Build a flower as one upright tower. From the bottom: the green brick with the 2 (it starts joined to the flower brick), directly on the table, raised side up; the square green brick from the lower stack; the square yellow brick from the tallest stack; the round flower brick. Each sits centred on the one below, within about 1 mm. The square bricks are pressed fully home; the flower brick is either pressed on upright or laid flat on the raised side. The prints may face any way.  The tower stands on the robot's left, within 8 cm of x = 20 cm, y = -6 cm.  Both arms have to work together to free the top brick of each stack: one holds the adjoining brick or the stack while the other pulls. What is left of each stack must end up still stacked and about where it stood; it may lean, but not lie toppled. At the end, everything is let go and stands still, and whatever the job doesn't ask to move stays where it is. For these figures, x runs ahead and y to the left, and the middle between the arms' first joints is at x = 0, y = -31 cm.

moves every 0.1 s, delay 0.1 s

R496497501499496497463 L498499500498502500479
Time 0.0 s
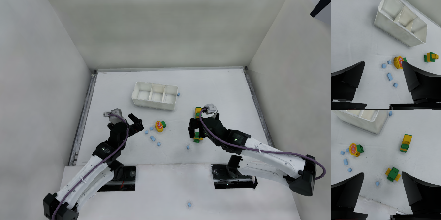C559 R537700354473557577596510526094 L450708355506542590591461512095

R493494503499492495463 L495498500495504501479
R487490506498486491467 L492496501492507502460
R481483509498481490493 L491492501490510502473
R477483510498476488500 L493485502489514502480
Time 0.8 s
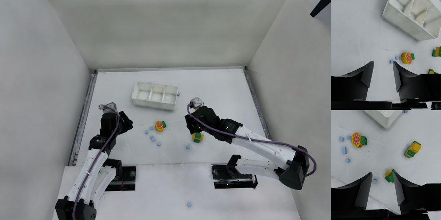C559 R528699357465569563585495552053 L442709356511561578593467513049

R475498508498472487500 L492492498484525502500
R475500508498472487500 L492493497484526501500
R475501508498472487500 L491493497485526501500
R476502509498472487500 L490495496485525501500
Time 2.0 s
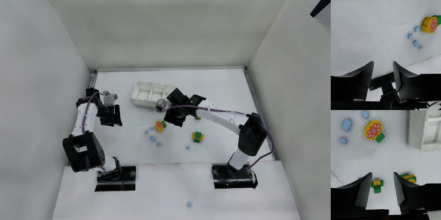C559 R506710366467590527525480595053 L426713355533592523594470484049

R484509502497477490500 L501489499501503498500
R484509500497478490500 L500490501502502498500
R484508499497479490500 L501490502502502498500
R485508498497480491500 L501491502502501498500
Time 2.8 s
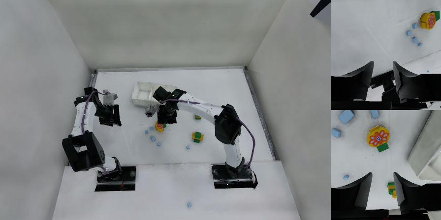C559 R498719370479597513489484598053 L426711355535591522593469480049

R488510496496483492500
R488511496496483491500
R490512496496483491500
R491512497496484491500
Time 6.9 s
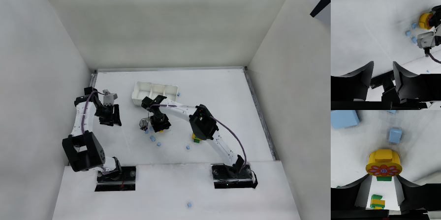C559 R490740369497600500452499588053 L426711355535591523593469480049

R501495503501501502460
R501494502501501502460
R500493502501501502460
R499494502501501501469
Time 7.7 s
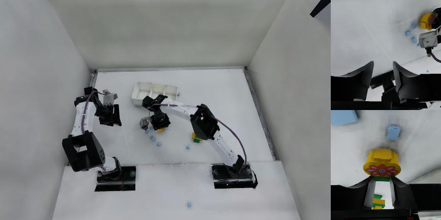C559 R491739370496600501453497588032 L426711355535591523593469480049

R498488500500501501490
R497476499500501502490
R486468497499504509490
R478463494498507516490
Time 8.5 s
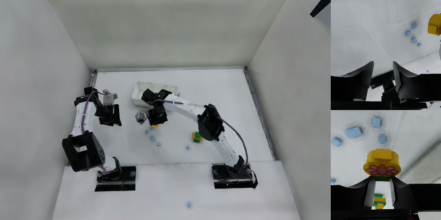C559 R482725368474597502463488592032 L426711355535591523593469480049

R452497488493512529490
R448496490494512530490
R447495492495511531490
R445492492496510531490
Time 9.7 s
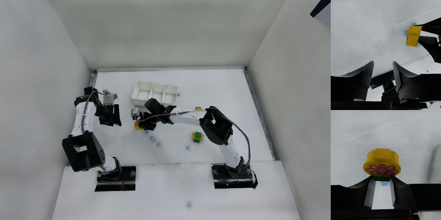C559 R457727363426567508501489599032 L426711355535591523593469480049

R465490493500503520490 L506503500
R468494493499503519490 L512505501
R470497494499503517490 L516510501
R471500494499503517490 L518516499
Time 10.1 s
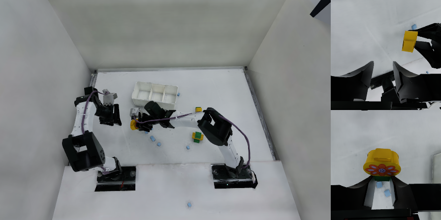C559 R451724362418556511507490599031 L428711356535591524593469481049

R472505493499503515490 L514516496
R473512492498503514490 L509513495
R474517493498504513490 L505508496
R476519493498504513490 L504507495
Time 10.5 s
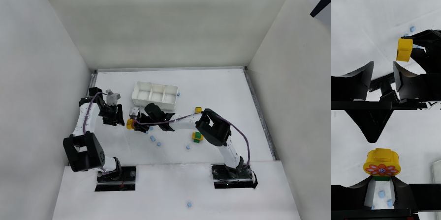C559 R446723361412545513511493599031 L430713357535591525593469481049

R478519494498504512490 L505507494
R480516495499504511490 L505507493
R482514495499503511490 L504506493
R484514495500503510490 L502504496
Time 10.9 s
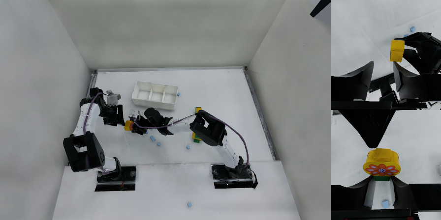C559 R442725360409538516515495599031 L431714356535591523593469481049

R484515495499503509490 L501501498
R485516494499503509490
R487515494499502507490
R490513494500501506490
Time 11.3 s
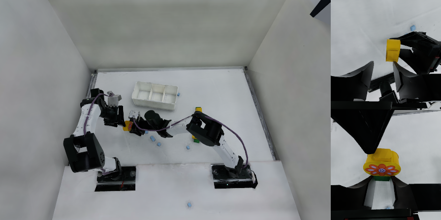C559 R440726360407532518518497598031 L431714355535591523593469481049

R492512495500501504490
R494512495500501503490
R494514495
R495515494
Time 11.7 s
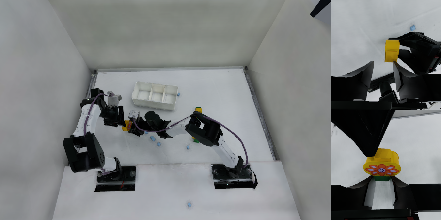C559 R439726361406530519520498598031 L431714355535591523593469481049

R496514494
R498508496
hold
R498495502
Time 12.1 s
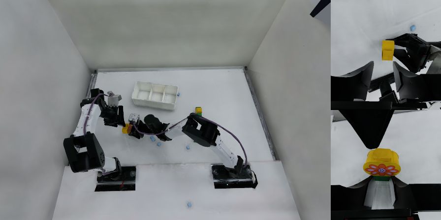C559 R438731358407531519519499598031 L431714355535591523593469481049

R499495502
R500497501
hold
hold
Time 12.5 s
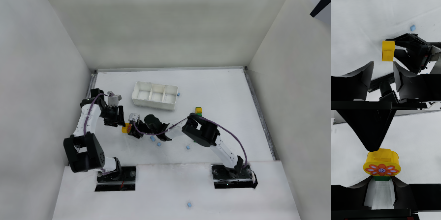C559 R438730359406529519519498598031 L431714355535591523593469481049

L505502500499504500500
L511504501498506501500
L514511500497507501500
L513516500497505500500
L509520500497503500500
L504516501
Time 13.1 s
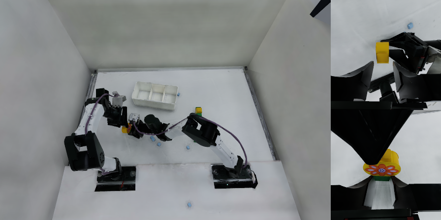C559 R438730359406529519519498598031 L435716355536591519592469475049

L503514503
L502512504
L502513503
L502512502
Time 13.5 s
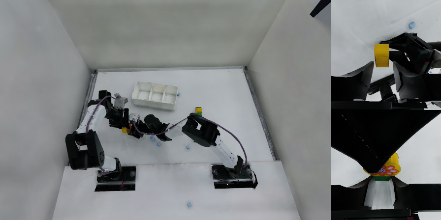C559 R438730359406529519519498598031 L436720354536592518592469474049

L502512503
L502512503
L502513502
R499498501 L502510502
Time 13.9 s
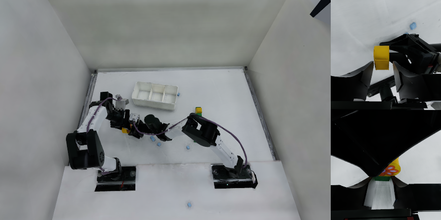C559 R438730359406530519519498598031 L437723354536592518592469474049

R499498501 L501507502
R499498501 L500505503
R499497501 L500504503
R499497501 L500504502
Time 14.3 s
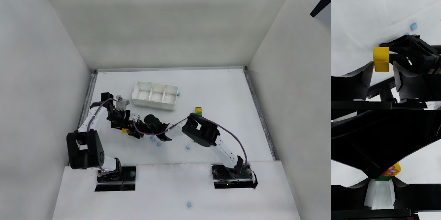C559 R438730359406530519519498598031 L438724354536591519592469474049

R499497501 L500504501
R499498501 L500502501
R499498501 L500500501500500500460
R499498501 L500500500500500500460
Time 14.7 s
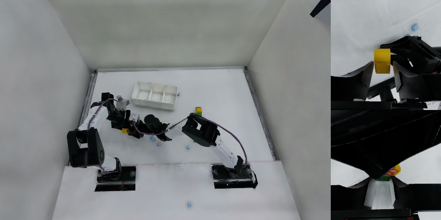C559 R438730359406530519519498598031 L437725355536592518592469475044

R499498501 L500500500500500500462
R499498501 L499500500501500500469
R499498501 L499500500501500500469
R499498500 L499500500500500500469
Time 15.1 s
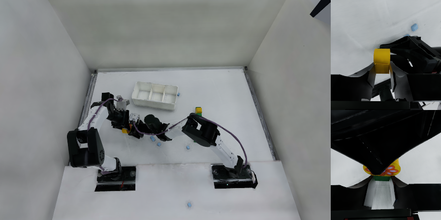C559 R438730359407530519520498598031 L438725355536592518592469475031

R499497500
R499497500
R499497500
R499498500
R499498501
R499497501
R499498501
R499498500
R499498500
R499498500
R499498501
R499498501
R499498501
R499498500 L498494500
R499498500 L497488501
R499498500 L491481502501501502490
R500498501 L486473502
L473479501503500507490
R504506498 L460487498504500512490
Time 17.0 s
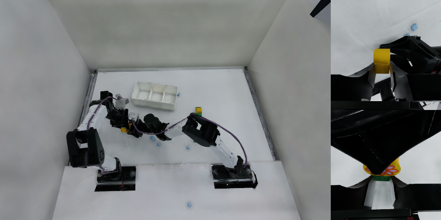C559 R436727359406527520520497598031 L436722355536592518592469475031

R506513496498499496490 L460494497504500514490
R505519497498500495490 L451506498506501519490
R506525500497500494490 L442518502508501524490
R506530502497501494490 L434528503509501528490
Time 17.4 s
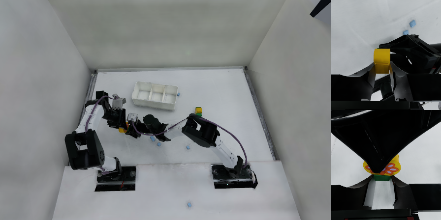C559 R435726357405524518517497598031 L434720353539590518591466475031

R505534505498501494490 L427537506510501532490
R506528509498502496490 L429531510509502533490
R507519513499503497490 L431522514509502534490
R508516516500503498490 L424525517510502538490
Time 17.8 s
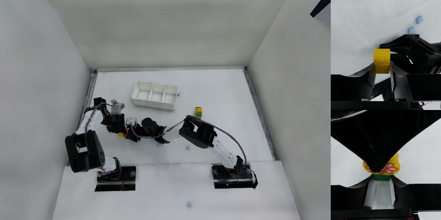C559 R434732353405528515515498599031 L433726349541589519590464476031

R508514517500503499490 L425523517510502538490
R508512517500503499490 L425522517509502537490
R508506517500503500490 L426515518509502538490
R509504518500504500490 L427512518508502538490
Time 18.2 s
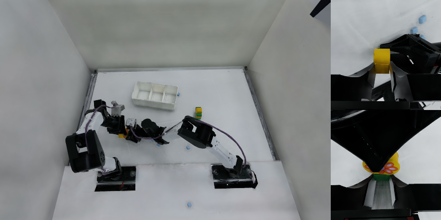C559 R434735353406530515515498599031 L433729349541589520590464475032

R509504518500504500490 L427512518508502538490
R509503518500504500490 L426512518508501538490
R509503518500504500490 L427512518508501538490
R509504518500504500490 L427512518508501538490
R509504518500503500490 L427512518508501538490
R509503518500503500490 L427512518508501538490
R509504518500503500490 L427512518508501538490
R509504518500504500490 L427512518508501538490
R509503518500504500490 L427512518508501538490
R500500500500500500490 L500500500500500500490
hold
L497501500
R501500502 L495502501
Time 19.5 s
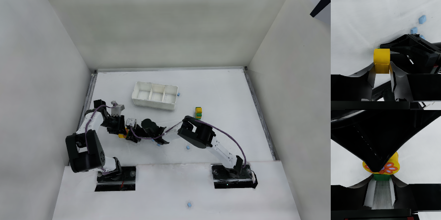C559 R434735353406530515515498599031 L432729349541589520590464475032

R501500502 L494498501
R501500502 L493495501
R501500502 L492491502
R501500502 L490488502
L489485502
R501502501 L489483502
R502504501 L489482502501501503490
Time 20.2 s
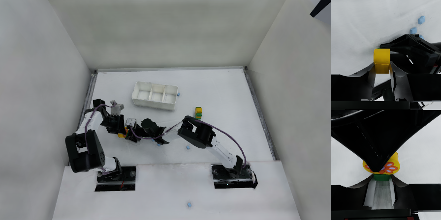C559 R433733354405527515515498599031 L432727349541589520590464477032

R503507501499501497490 L489481502501502503490
R504510500498501497490 L489484502501502503490
R505512500498501496490 L490487502502501503490
R505515499498500495490 L491490502502501503490
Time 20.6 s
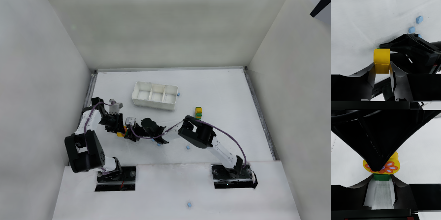C559 R432730354404525515515497599031 L431725349541589519590463477032

R506516499498500495490 L491491502502501503490
R506516499498500495490 L491491502502501503490
R505515499498501495490 L491491502502501503490
R505513500498501496490 L493492502502501502490
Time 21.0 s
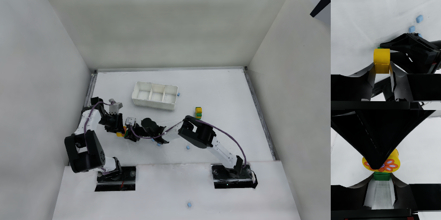C559 R434735354406531515515499599031 L429724350539590520591466476032

R497499498 L499495501
R495496496502499503490 L503498499
R495496497502500503490 L503499500
R496496499502500503490 L503499501
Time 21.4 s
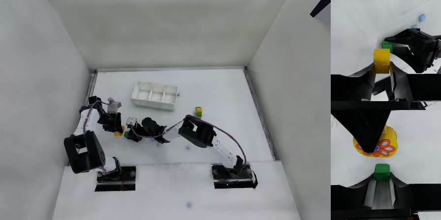C559 R435736355406532515516499599031 L428723350538590520591467474032

R496496499502500503490 L502500501
R496496499501500503490 L502500501
R496496499 L502500501
R497496498 L502500501
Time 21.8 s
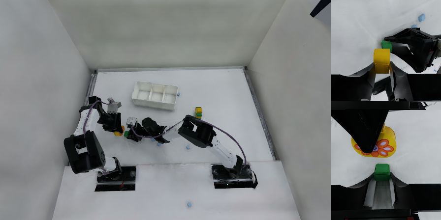C559 R435736355406531516516499599031 L428723350538590520591467474032

R497496498 L502500501
R498496497 L502500501
R498497498 L502500501
R498498498 L502500501
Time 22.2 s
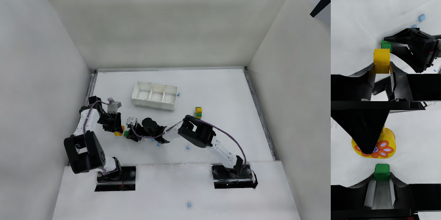C559 R434735355406530516516498599031 L428723350539590520591467475032

R499498498 L502500501
hold
hold
hold
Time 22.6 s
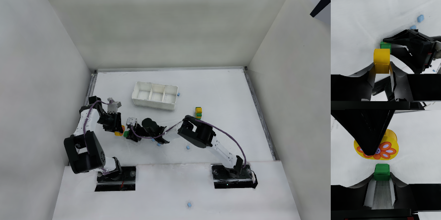C559 R434735355406530516516498599031 L429723350539590520591466475032

hold
L493500502501500505490
L486499504502500509490
L474506506504500517490
L462514509505500524490
R504500508500501500490 L455524510505500528490
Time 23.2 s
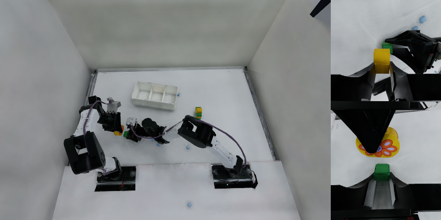C559 R434735355406530516516498599031 L425723352533592523593473475032

R508500515501503500490 L453535508504501529490
R508500515 L463531503502501523490
R507506513 L470529503501501519490
R506511512 L476527504501500514490
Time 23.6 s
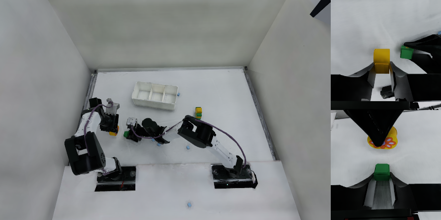C559 R434735355406530516516498599031 L418729353517595527596490474032

R505510511 L482529502500500511490
R505511510 L486529498498500509490
R506508509500501499520 L488521498498501507490
R506506509500501499520 L489514499498501507490
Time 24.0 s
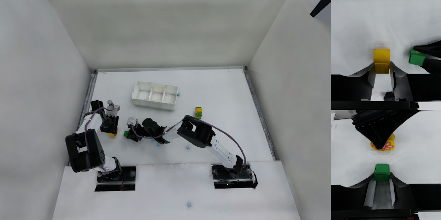C559 R434735356405528517517498599031 L415735354511595528596496474032

R506506509500501498519 L491509498498501506490
R506507508 L491508496498501506490
R514500506 L492509494497501505490
R522493504 L493509494497501505490
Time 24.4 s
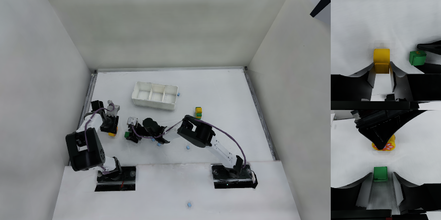C559 R435735356405528517517498599050 L414736355510595530596498474032

R532483503 L494508494497500504490
R537474502 L496506495498500503490
R537463503 L497503497
R534453503501501500500 L498503497
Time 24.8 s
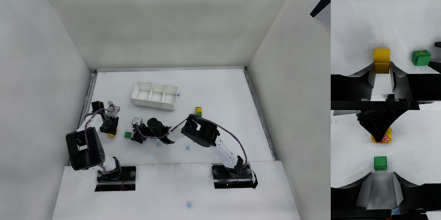C559 R444733355407531518519499598050 L413737354508596528596500473032

R532450502 L498503497
R535455501501500499500 L499502497
R539463500 L499503497
R542470500500500496500 L499502497
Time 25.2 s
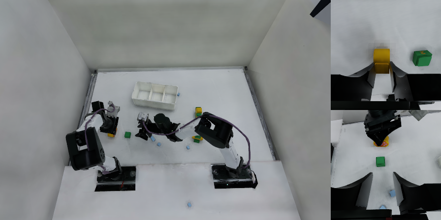C559 R453718355406529520520499598050 L413737355507596529596501473032

R533480500500500496500 L500502497
R534483499500500496500 L500502497
R537485497500499496500 L500502497
R546486496500500495500 L499502497
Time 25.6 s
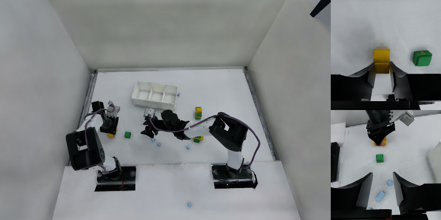C559 R463712354407531520521499598050 L413737355507596529596501473032

R537486499500500496500 L500502497
R537484499501499497500 L500502497
R539489497500499496500 L500502497
R549495494499499494500 L499502497
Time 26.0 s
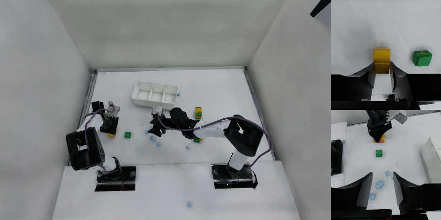C559 R473706354408532522523499597050 L413737355507596529596501473032

R539496496500499495500 L500502497
R538494495500499496500 L500502497
R540499494500498496500 L500502497
R550503492498499494500 L500502497
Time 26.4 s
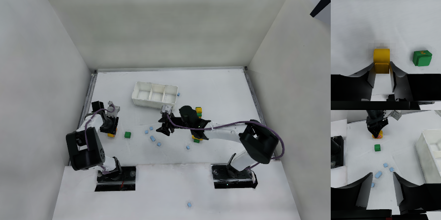C559 R483703354408533523524498597050 L413737355507596529596501473032

R540502495499499495500 L500502497
R538501493499498496500 L500502497
R540506491499497495500 L500502497
R549512489498498494500 L500502497
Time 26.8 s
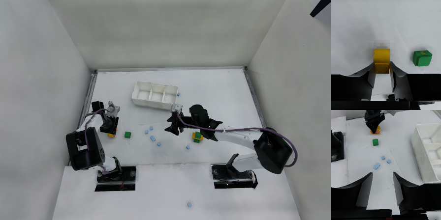C559 R494701354409534525526498597050 L413737355507596529596501473032

R540509492498498495500 L500502497
R538508490499497496500 L500502497
R539513489498497495500 L500502497
R548518487496497494500 L500502497
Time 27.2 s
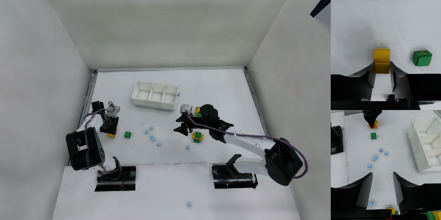C559 R507701353410536526527497596050 L413737355507596529596501473032

R538514489497497495500 L500502497
R535515486497496495500 L500502497
R536521484496495495500 L500502497
R544526483495496495500 L500502497
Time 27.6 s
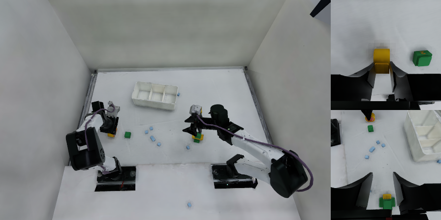C559 R519703353412538528529496596050 L413737355507596529596501473032

R548527485496497496500 L500502497
R544528482496495496500 L500502497
R537527479496494497500 L500502497
R534530478495493498500 L500502497
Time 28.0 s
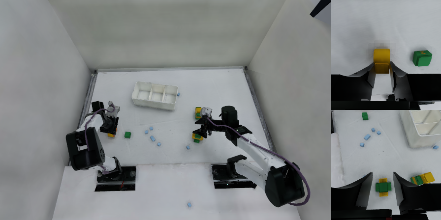C559 R534709354415542532533495594050 L413737355507596529596501473032

R533532477495493499500 L500502497
R529531478496493499500 L500502497
R524532478496493500500 L500502497
R517530478496493502500 L500502497
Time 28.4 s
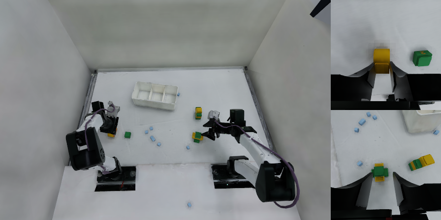C559 R544717353417546532534495594050 L413737355507596529596501473032

R512525480497493503500 L500502497
R509521482497494504500 L500502497
R505514484498495504500 L500502497
R503511485499496505500 L500502497
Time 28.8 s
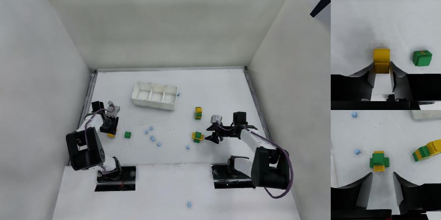C559 R550725351418549529531495595050 L413737355507596529596501473032

R500508485498497505500 L500502497
R499507486497497506500 L500502497
R498506487496498506500 L500502497
R499506487496498506500 L500502497
